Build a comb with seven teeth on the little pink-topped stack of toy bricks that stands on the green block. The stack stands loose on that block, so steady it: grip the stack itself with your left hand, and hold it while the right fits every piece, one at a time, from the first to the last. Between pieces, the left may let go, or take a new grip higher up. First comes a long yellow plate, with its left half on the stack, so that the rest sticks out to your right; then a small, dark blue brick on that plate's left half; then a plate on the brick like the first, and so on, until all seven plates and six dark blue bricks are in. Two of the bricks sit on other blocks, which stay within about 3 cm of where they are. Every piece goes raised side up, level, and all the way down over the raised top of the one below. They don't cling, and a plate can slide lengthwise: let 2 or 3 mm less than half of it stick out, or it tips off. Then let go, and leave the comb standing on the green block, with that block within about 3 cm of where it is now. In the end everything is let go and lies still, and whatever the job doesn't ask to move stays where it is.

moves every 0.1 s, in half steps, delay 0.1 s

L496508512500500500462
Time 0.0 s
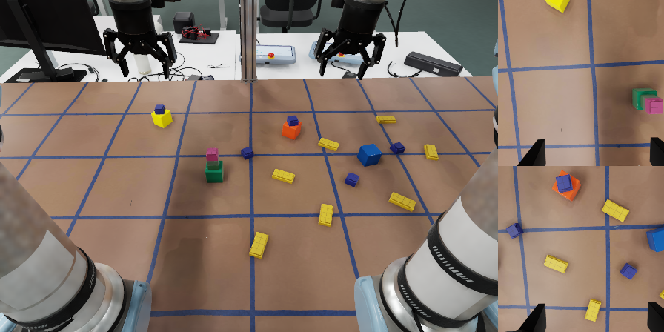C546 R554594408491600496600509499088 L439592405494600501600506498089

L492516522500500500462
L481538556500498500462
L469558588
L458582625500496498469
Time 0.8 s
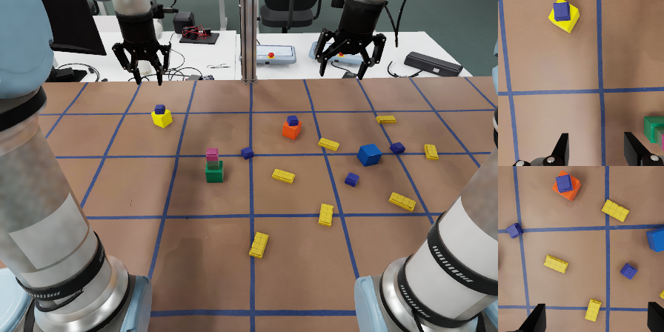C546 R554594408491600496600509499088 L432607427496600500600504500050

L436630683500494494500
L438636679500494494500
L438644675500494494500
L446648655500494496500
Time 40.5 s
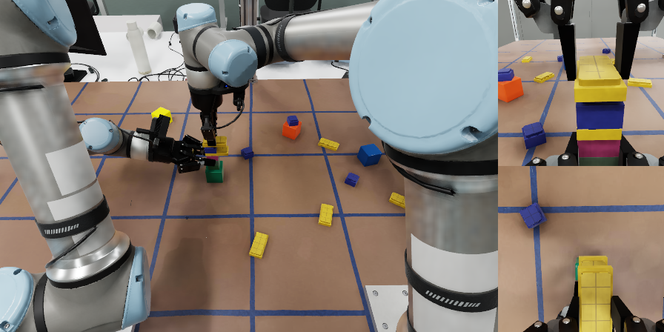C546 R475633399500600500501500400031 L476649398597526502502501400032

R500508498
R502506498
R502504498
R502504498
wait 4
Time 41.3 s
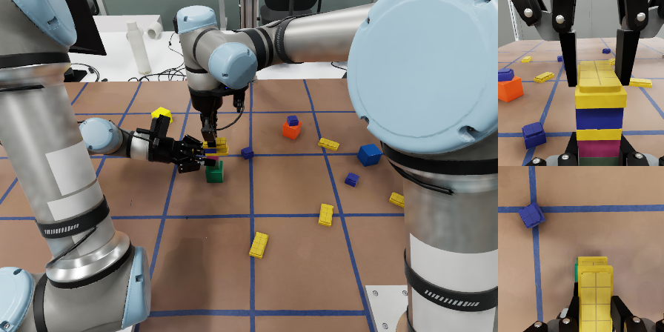C546 R475634399500600500501500400031 L476650398597526502502501400032

hold
R500504500
R500504500500502500519
R500504500500502500519
R500500500500502500519
R502498500500500500519
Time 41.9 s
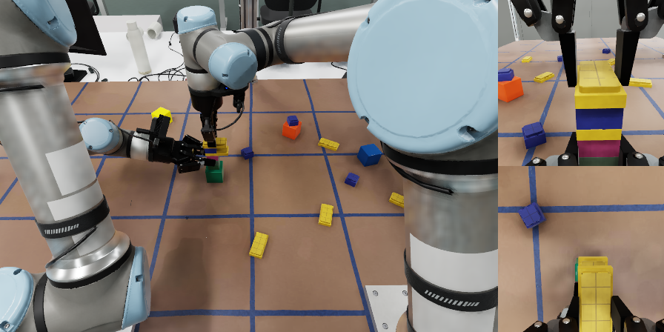C546 R475634399500600500500500400038 L476650398597526502502501400032

R500480500500500500512
R500462500
R506424506500496500500
R510388514500492500500
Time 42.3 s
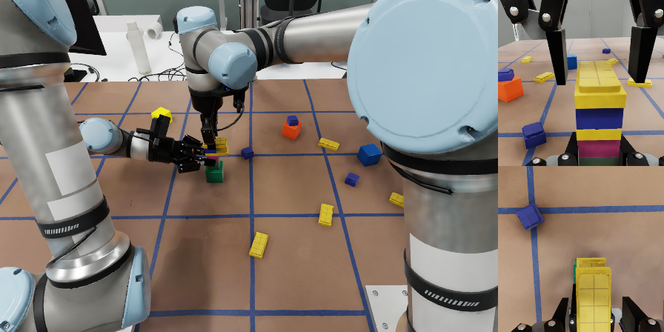C546 R475632398500600499500499400050 L476650398597526502502501400032

R530402536500486500500
R551424555500480500500
R577486581502466502500
R597540603502454502500
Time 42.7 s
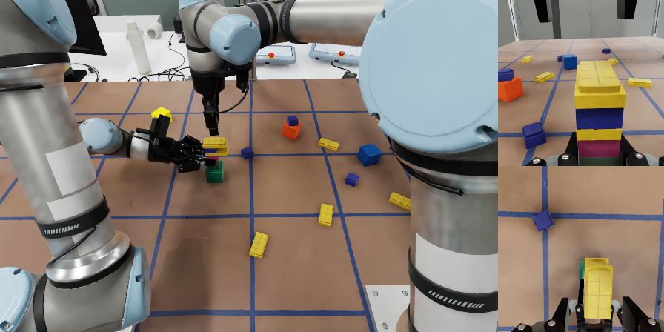C546 R479623403501600499507499400050 L476650398597526502502501400032

R605596611502444502500
R605640611500438500500
R589668591500442500500
R571682571500448500500
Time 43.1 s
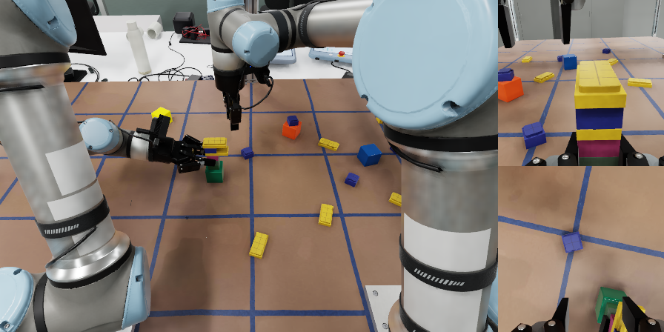C546 R491634416500600500530500405050 L476650398597526502502501400032

R547658547500462500500
R528630528500474500500
R516586516500486500500
R508552508500492500500
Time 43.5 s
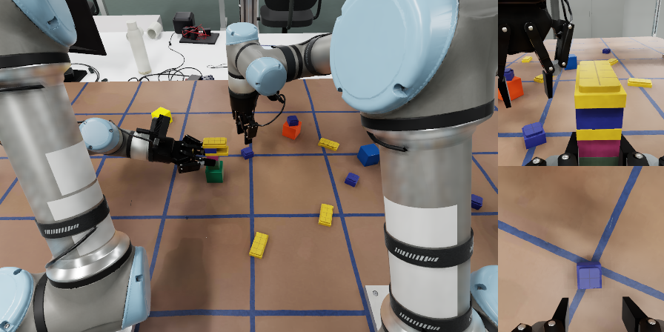C546 R497653421500600500544500410050 L476650398597526502502501400032

R504526504
R502512502
R500504502
hold
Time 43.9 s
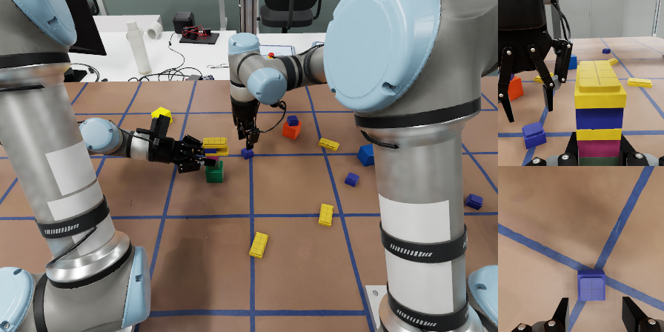C546 R497656421501600500545499411050 L476650398597526502502501400032

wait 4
R500512502
R502526502
R502548504500502502500
R504566502
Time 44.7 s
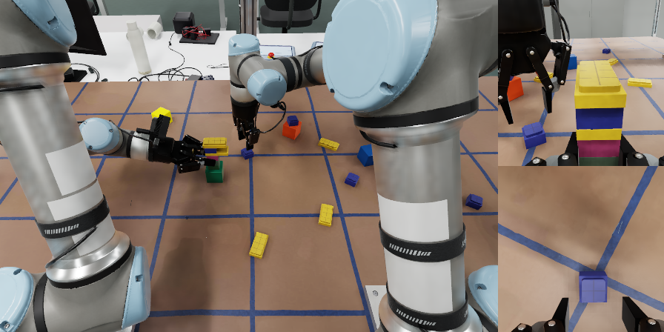C546 R497658422500600500545500411050 L476650398597526502502501400032

R504566502
R504560500
R504544500
R502528498
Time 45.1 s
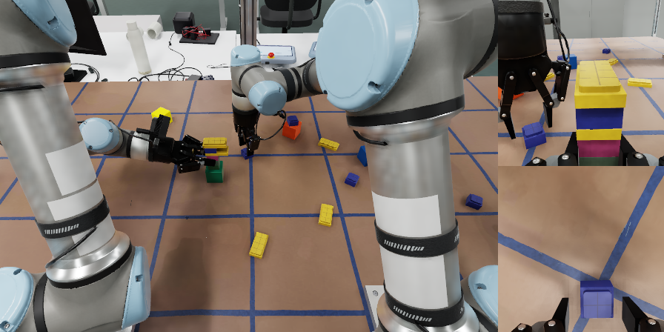C546 R497665422500600500545500411050 L476650398597526502502501400032

R502516498500500500460
R502508498500500500460
R500504498500500500460
R500504498500500500460
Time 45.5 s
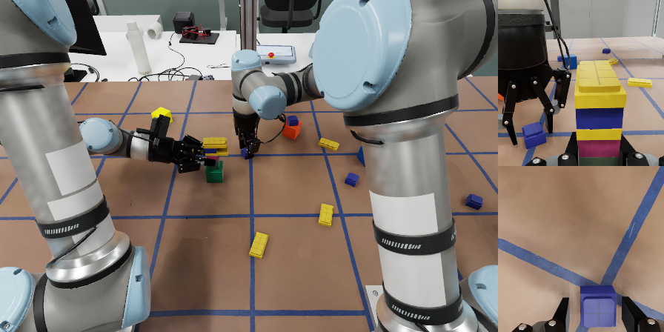C546 R498667422499600500545500411033 L476650398597526502502501400032

R500488498500500500466
R500472498500500500468
R500430496500506500468
R498386496500510500468
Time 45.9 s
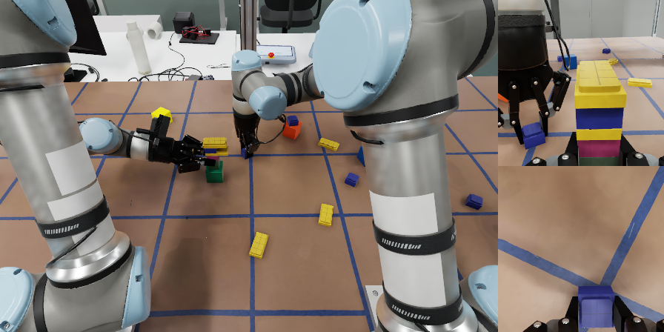C546 R498666422500600500545500411032 L476650398597526502502501400032

R490338494500526500490
R482306488500538500490
R464294470500550500490
R449290455500558500490
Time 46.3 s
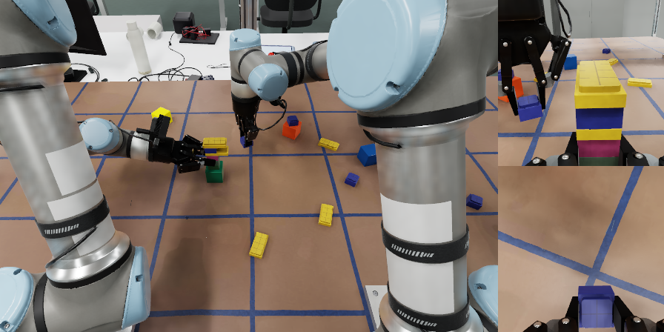C546 R497648421500600499534499406032 L476650398597526502502501400032

R417322425502560500490
R391354399502558498490
R374406384502546498490
R366446378500536500490
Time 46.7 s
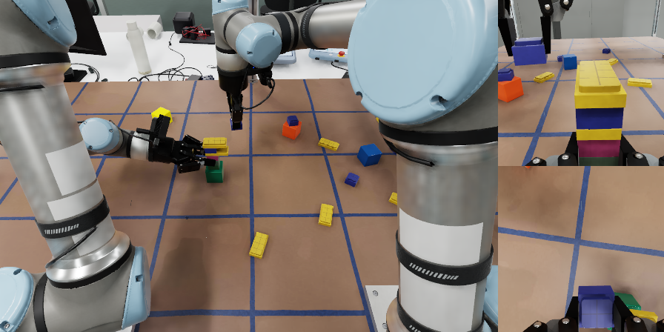C546 R486628412500600499511499401032 L476650398597526502502501400032

R391482399500522500490
R417504423500512500490
R447508451500506500490
R470510472
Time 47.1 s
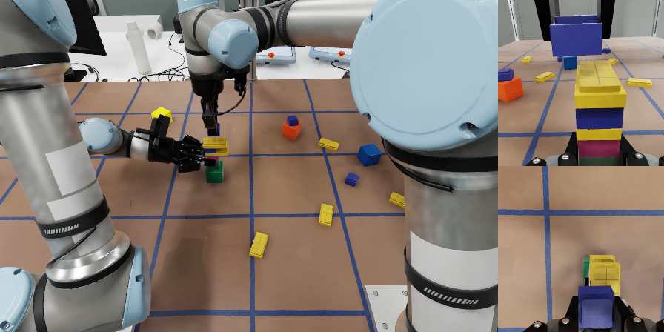C546 R474626401500600499502499400032 L476650398597526502502501400032

R484506484
R492502492
R496500496
hold
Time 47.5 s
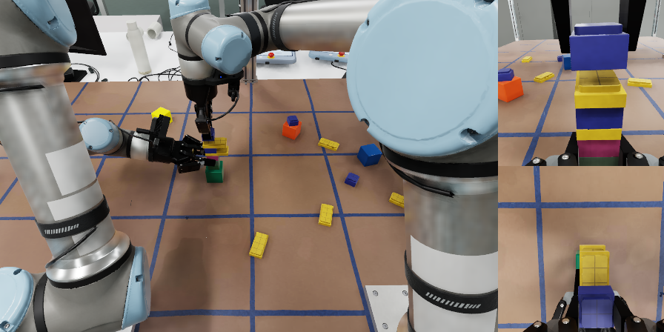C546 R472627399500600499501499400032 L476650398597526502502501400032

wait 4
R500504500
R500508500
R500512500
R500514500
R500514500
R500514500
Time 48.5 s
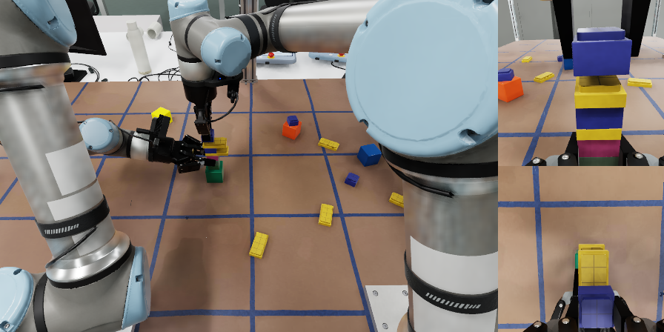C546 R472629399500600499501499400032 L476650398597526502502501400032

R502514500
R502514500
R500514500
R500514500
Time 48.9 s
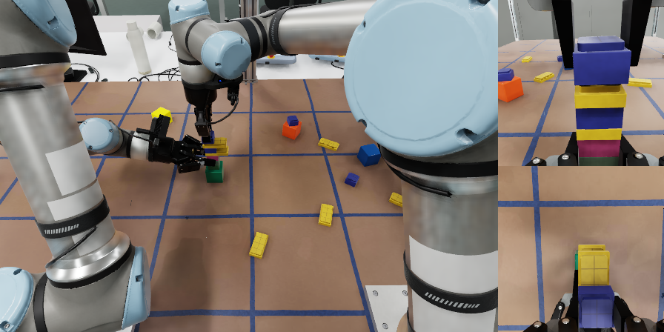C546 R472630399500600499501499400032 L476650398597526502502501400032

R500512500
R500508500
R500506500
R500504500
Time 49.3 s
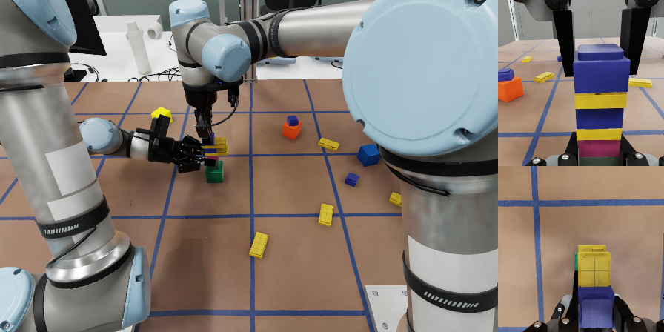C546 R472631399500600499501499400032 L476650398597526502502501400032

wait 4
R500502500
R500504500
R500504500500502500518
R500502500500502500518
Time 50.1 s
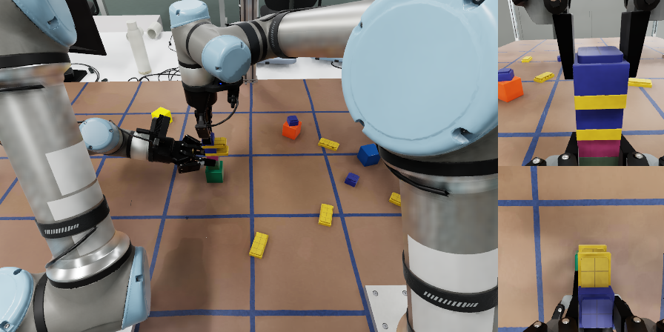C546 R472631399500600500501500400032 L476650398597526502502501400032

R502500500500502500518
R502498500500500500518
R500482500500500500512
R500466500
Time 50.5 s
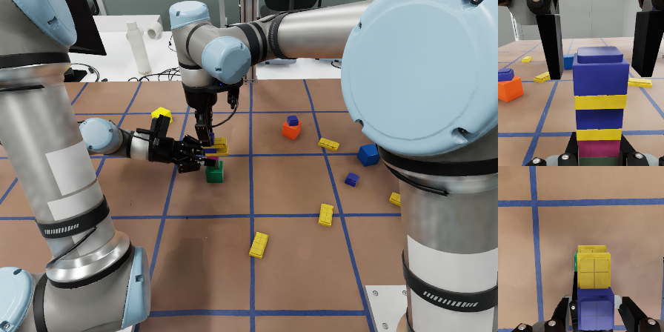C546 R472632399500600499501499400049 L476650398597526502502501400032

R506442490
R510418482502496502500
R531428446502484502500
R549442409502470502500
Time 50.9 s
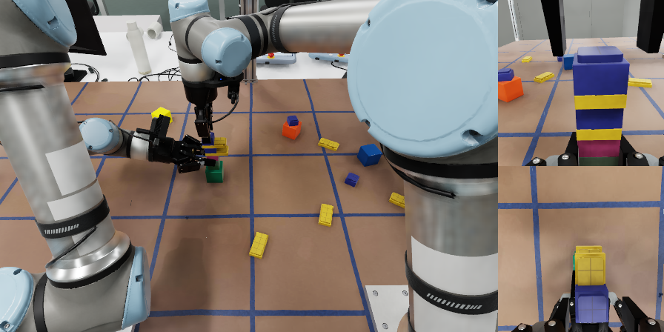C546 R473626397500600499501499400050 L476650398597526502502501400032

R570482371500446500500
R586514345500426500500
R594542329500404500500
R600560321500388500500
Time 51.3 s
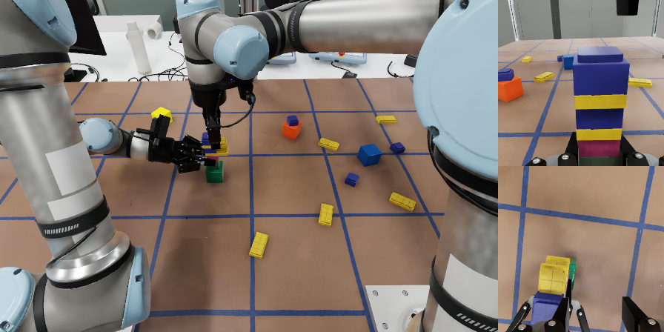C546 R481624382501600499525499403050 L476650398597526502502501400032

R602572319502380502500
R602582317502374502500
R598596323502378502500
R596608327500382502500
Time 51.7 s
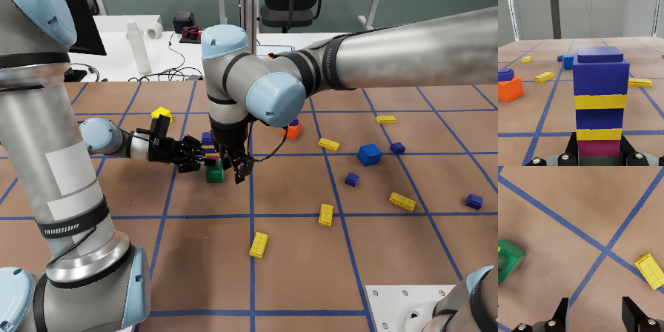C546 R493634360500600500568499427050 L476650398597526502502501400032

R582620351500400500500
R570628375500416500500
R549612413500442500500
R531594444500462500500
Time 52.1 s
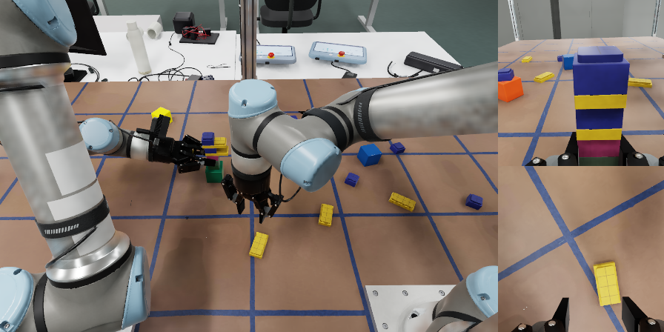C546 R503648343501600499592499460050 L476650398597526502502501400032

R518564468500480500500
R508540484500490500500
R504520492
R502508496
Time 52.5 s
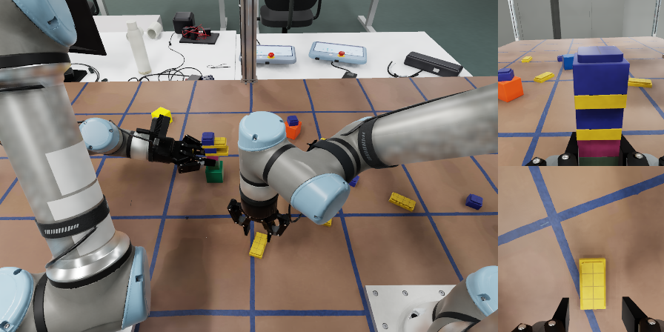C546 R505656339501600499595499468050 L476650398597526502502501400032

hold
hold
hold
hold
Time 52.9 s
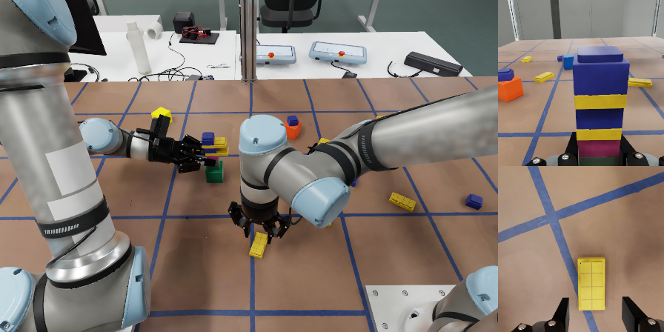C546 R505657338501600500595499468050 L476650398597526502502501400032

hold
R498512502
R498526502
R498548502502498502500
R500566500
R500566500
R500560498
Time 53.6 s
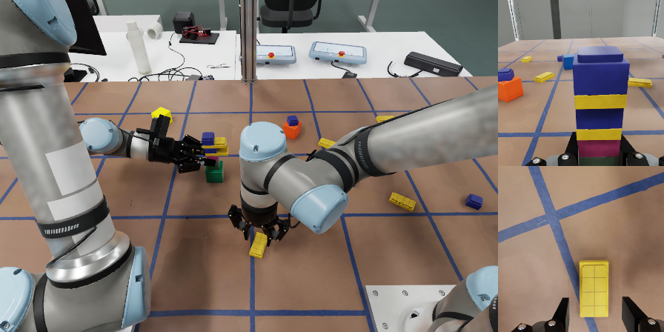C546 R505662339500600500595500469050 L476650398597526502502501400032

R500542498
R500528500
R500516500500500500460
R500508500500500500460
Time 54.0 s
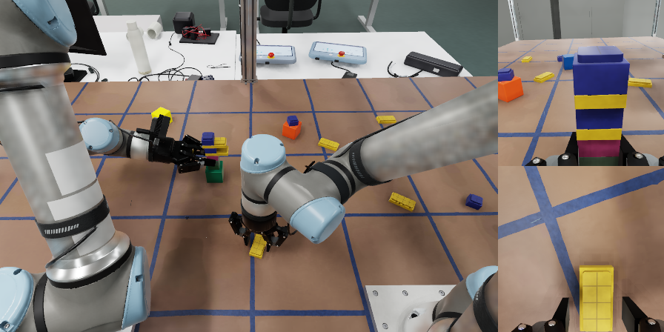C546 R505667339500600501595501469050 L476650398597526502502501400032

R502504500500500500460
R502504500
R502488500498502500467
R502476498498502500469
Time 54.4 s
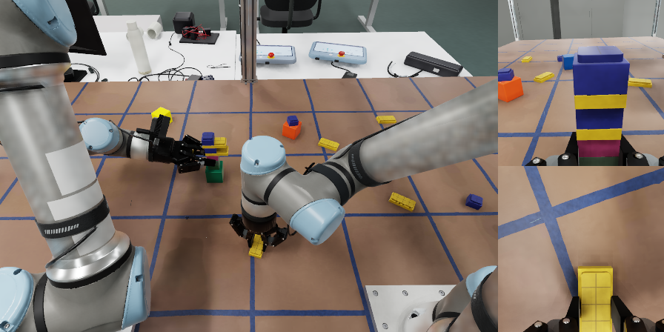C546 R505667339500600501595501469031 L476650398597526502502501400032

R498436504498508500469
R494396510500516500469
R480360536500538500490
R469336560500558500490
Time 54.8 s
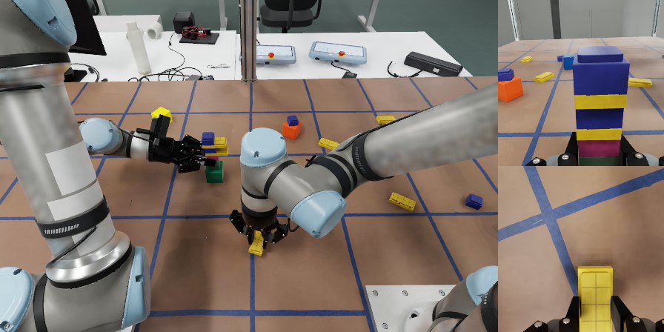C546 R505659339500600500594500465031 L476650398597526502502501400032

R453334593500582500490
R440338621500600500490
R428354643500614500490
R420370659500622500490
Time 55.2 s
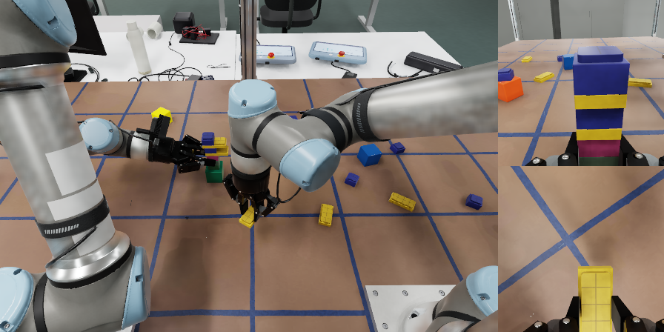C546 R498640351500600500576500435031 L476650398597526502502501400032

R414386671500624500490
R410398677500624500490
R408408681500612500490
R408416683500600500490
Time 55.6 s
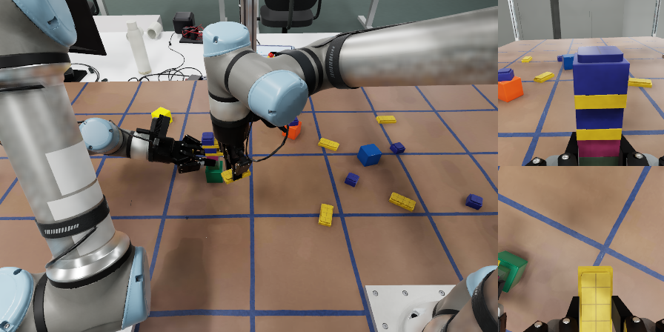C546 R488627371500600500535500406031 L476650398597526502502501400032

R414442673500576500490
R418466665500554500490
R438494629500534500490
R453514595500518500490
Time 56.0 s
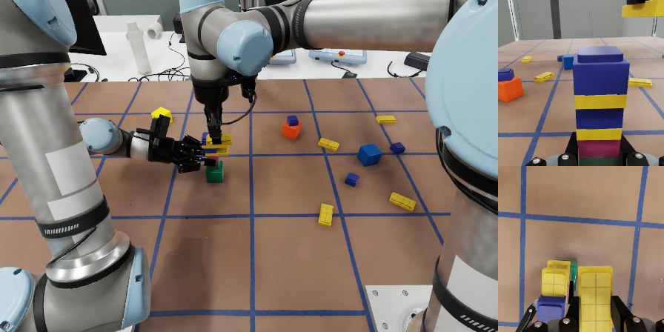C546 R477621393500600500504500400031 L476650398597526502502501400032

R473518558500510500490
R484516534
R492508518
R496504510
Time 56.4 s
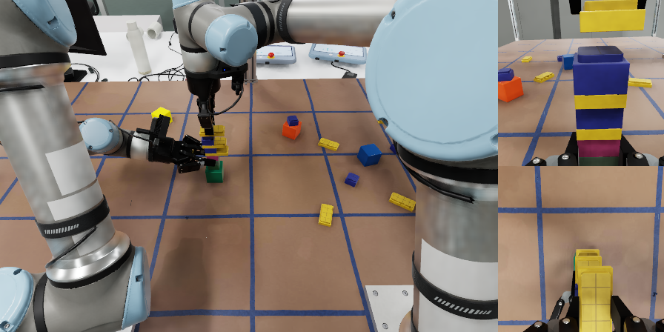C546 R474623398500600500501500400031 L476650398597526502502501400032

R498500506
hold
hold
hold
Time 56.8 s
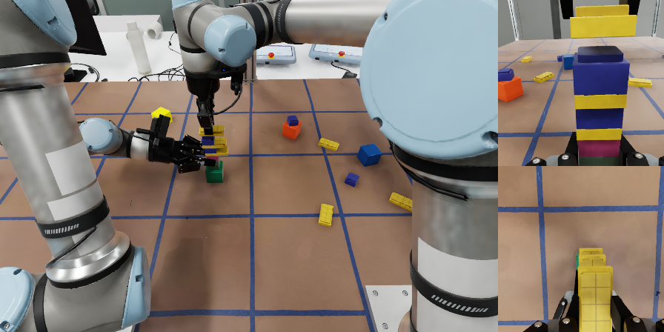C546 R474623399500600500501500400031 L476650398597526502502501400032

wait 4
R502506496
R502510496
R502514496
R502516496
R500514498
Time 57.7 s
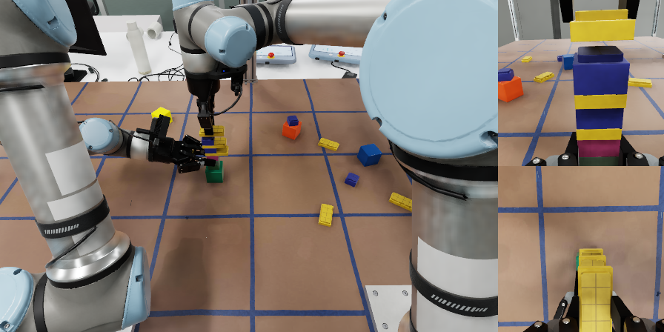C546 R474624399500600500501500400031 L476650398597526502502501400032

R500512498
R500512500
R500514500
R500514500
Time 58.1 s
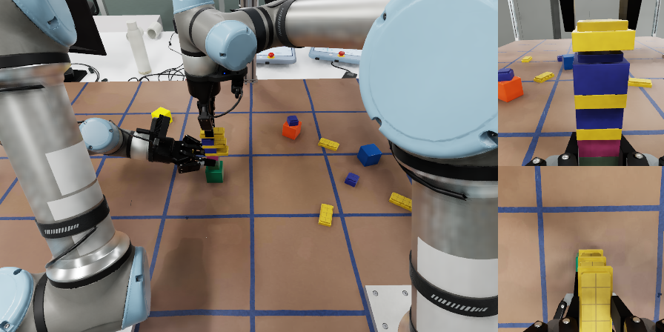C546 R474625399500600500501500400031 L476650398597526502502501400032

R498516500
R498512500
R500510500
R500506500
